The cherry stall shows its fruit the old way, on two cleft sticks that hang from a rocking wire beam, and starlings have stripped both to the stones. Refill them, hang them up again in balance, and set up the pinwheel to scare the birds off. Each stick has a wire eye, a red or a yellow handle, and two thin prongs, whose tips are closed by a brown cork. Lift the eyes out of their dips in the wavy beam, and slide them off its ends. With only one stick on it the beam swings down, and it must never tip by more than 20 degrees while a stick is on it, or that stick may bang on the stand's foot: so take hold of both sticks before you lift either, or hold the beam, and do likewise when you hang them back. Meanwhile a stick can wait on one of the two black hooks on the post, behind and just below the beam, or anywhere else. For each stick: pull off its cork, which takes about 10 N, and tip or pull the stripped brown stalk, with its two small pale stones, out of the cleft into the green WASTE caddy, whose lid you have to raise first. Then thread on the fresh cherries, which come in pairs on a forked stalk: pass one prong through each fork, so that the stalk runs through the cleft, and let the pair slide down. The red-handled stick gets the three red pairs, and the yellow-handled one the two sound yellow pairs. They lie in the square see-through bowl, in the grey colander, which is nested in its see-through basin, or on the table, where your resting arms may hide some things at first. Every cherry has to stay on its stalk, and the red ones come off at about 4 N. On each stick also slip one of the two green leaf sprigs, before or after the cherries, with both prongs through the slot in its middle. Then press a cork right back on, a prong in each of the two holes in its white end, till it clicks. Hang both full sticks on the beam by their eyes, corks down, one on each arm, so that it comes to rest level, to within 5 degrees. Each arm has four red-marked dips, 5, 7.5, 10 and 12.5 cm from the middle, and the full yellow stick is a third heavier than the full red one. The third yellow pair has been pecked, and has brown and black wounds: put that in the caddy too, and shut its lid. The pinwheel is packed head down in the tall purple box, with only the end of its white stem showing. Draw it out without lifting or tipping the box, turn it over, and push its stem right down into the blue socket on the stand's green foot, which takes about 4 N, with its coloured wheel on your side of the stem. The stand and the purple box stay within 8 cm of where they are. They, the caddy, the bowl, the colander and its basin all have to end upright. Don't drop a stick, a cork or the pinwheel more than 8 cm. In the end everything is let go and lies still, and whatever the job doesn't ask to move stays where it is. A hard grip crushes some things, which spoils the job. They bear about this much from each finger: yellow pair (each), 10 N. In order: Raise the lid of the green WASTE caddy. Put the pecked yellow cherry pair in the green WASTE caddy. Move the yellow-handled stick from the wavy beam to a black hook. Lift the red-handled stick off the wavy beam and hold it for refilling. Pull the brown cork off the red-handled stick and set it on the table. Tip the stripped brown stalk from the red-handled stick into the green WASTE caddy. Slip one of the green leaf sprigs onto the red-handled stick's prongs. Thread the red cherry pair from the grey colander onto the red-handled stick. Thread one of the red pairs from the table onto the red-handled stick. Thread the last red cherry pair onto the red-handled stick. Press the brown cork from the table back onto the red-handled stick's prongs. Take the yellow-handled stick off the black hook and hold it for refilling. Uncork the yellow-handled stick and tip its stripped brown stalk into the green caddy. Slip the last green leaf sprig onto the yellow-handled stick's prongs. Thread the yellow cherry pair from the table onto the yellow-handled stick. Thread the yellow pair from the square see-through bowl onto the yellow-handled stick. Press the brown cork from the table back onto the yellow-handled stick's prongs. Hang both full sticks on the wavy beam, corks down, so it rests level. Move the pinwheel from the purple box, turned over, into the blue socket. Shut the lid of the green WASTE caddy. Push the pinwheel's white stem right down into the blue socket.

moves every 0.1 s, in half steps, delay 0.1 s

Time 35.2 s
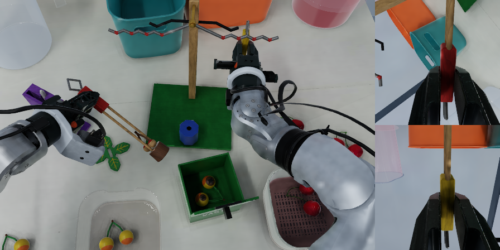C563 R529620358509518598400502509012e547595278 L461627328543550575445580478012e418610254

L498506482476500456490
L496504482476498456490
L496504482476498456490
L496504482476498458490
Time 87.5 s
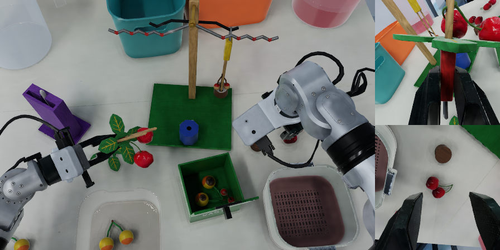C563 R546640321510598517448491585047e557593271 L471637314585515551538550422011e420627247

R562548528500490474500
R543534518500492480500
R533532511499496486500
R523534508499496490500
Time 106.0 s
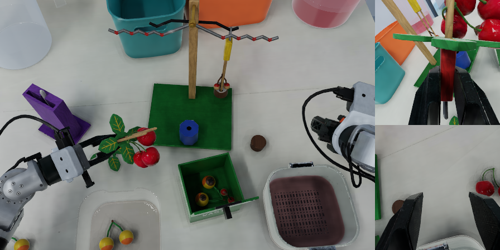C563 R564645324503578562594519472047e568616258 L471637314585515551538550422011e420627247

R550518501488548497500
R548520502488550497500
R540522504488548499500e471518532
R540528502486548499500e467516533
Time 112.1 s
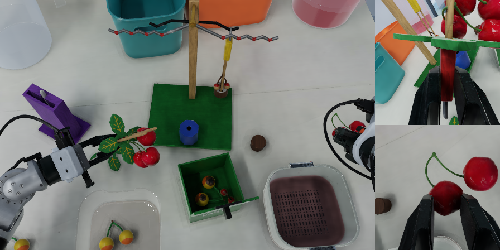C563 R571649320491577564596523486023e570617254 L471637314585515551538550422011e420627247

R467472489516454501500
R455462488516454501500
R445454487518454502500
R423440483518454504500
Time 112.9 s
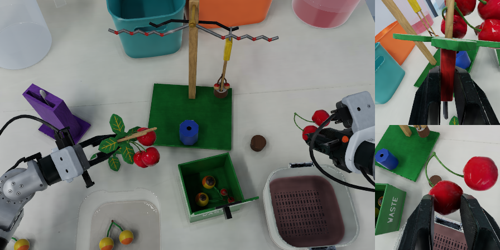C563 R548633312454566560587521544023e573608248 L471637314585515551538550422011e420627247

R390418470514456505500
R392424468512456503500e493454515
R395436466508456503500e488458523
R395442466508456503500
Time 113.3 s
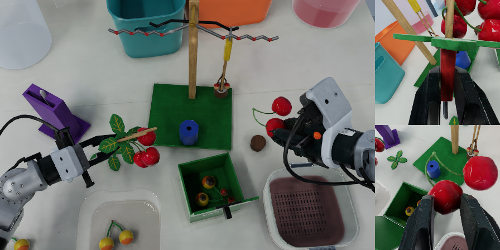C563 R528617307437559551571515569023e571602252 L471637314585515551538550422011e420627247

R395446466506456505500
R399454467500458502500
R400452469502458500500
R429476484498472500500
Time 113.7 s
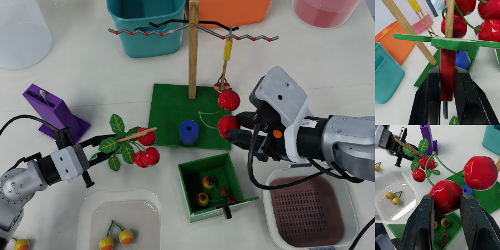C563 R509605300423554534546509588023e567598261 L471637314585515551538550422011e420627247

R460500496496488500500e484486519
R479510506496498502500e498490500
R480502504500496504500
R478500502499494506500
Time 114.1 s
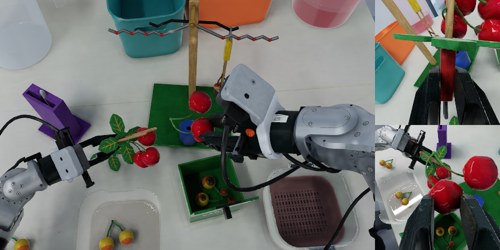C563 R503606299423556529541509591023e563596265 L471637314585515551538550422011e420627247

R480496504500496504500
R480494504502496504500
R482494504500496504500
R489494505
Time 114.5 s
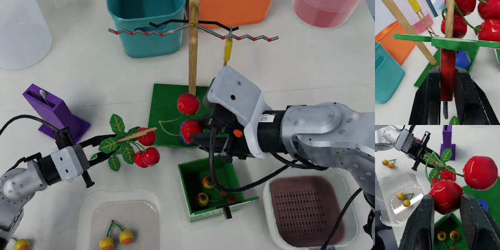C563 R500606299422557526537509592023e562596267 L471637314585515551538550422011e420627247

R493492505
R497492506
R499492506
R498492504
R497492506
R498492504
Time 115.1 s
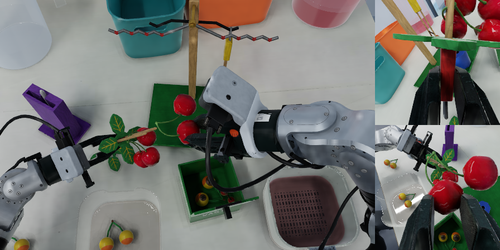C563 R500606299421556526537509592023e562596267 L471637314585515551538550422011e420627247

R500494502e505496494
R500496500
hold
R496502496
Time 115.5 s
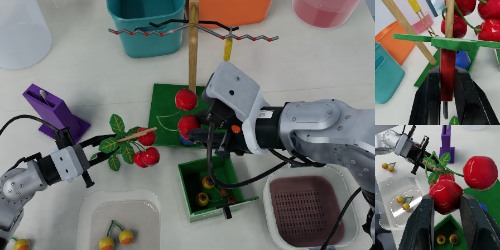C563 R500605300421555527538509592023e562596267 L471637314585515551538550422011e420627247

hold
hold
hold
hold
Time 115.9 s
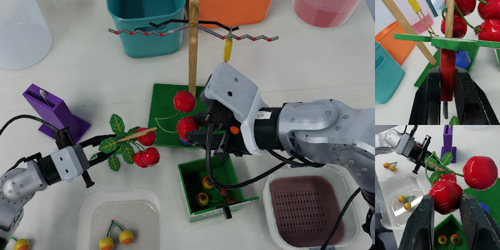C563 R499605300421555527538509592023e562596267 L471637314585515551538550422011e420627247

hold
hold
R493510505502500500500
R485522509504498500500
R481528510
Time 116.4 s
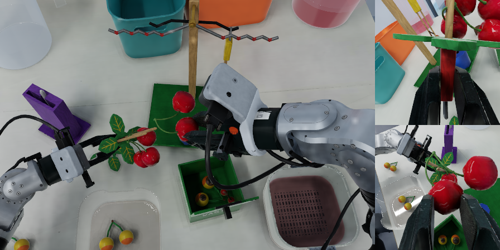C563 R498607300420554525536510593023e561597268 L471637314585515551538550422011e420627247

R485526513
R485524513
R485526513
R489520509
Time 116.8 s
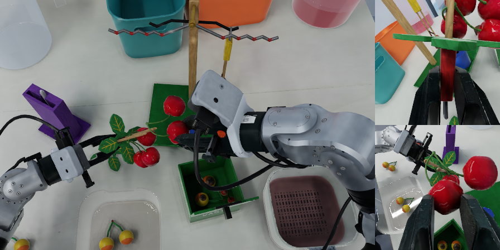C563 R495612301420554525535509593023e561599269 L471637314585515551538550422011e420627247

R491516509
R493516509
R491518509
R493516509
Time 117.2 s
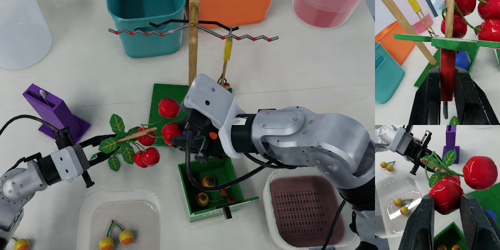C563 R493614302420554525536509593023e560601270 L471637314585515551538550422011e420627247

R493516509
R493516507
R495510506500502498525e491516509
R498504504500502498525e493512507
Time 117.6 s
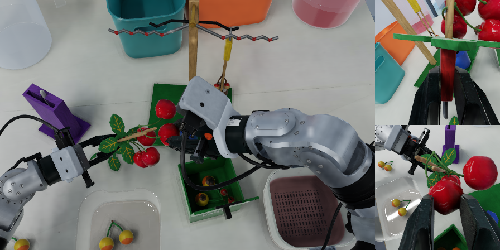C563 R492616303420555525535509593032e559602271 L471637314585515551538550422011e420627247

R502500504502502500515
R505498507
R504498504
R504496504
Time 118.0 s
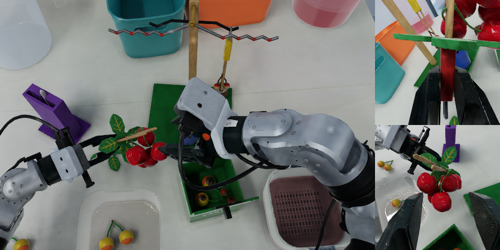C563 R492616303420555525536510593046e559603272 L471637314585515551538550422011e420627247

R504498504
hold
hold
hold
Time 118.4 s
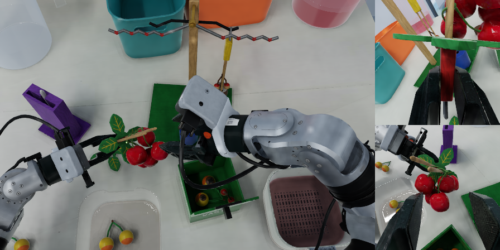C563 R492616304420554527537508593046e559602271 L471637314585515551538550422011e420627247

hold
R523464488
R547428474
R562452484497492486500
R560502499492484473500
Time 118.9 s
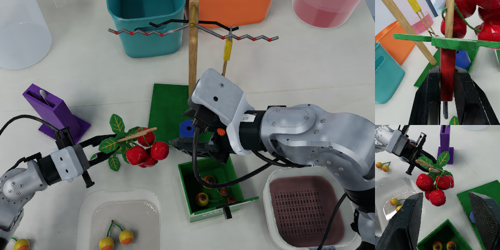C563 R498607301421555526535506593046e561599269 L471637314585515551538550422011e420627247

R564550528493484461500
R563566536494486457500
R542550528497490470500
R540552526497490470500
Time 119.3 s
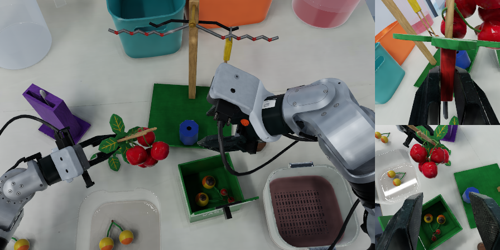C563 R508615305432571517527502596046e561595268 L471637314585515551538550422011e420627247

R544556526495486467500
R536544523496490474500
R538548524497488472500
R542552526497486470500
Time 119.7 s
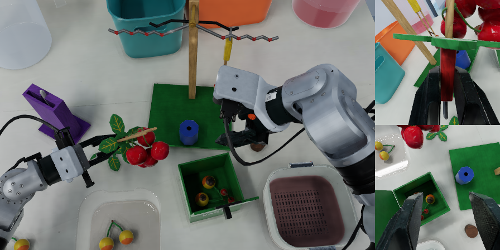C563 R515622309442581511520501598046e559595269 L471637314585515551538550422011e420627247

R534540521498488474500
R538542524499488472500
R542548526499486468500
R534540521498488474500
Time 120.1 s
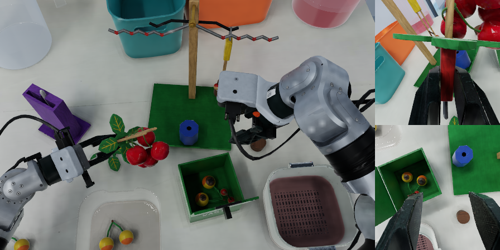C563 R522630313456590506512500599046e557595272 L471637314585515551538550422011e420627247

R538540522499488472500
R544548526499486470500e478496516
R534538521498488476500e481492514
R540542522497488472505
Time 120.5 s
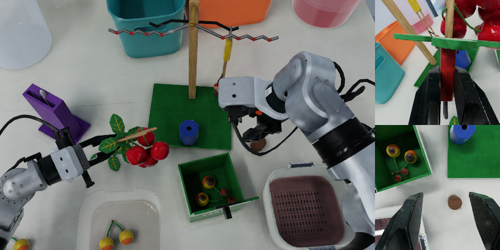C563 R529637317471596502504499600046e554597275 L471637314585515551538550422011e420627247

R544550524497486470505
R536538521498488474500
R544542522499490472500
R542544522499488472500
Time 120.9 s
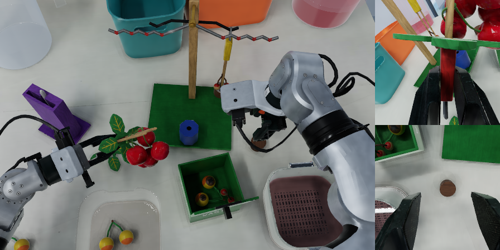C563 R535645321486599499495500600051e549599278 L471637314585515551538550422011e420627247

R538542520496488474500
R531536515500494482500
R521534508499498488500
R516536505499498490500
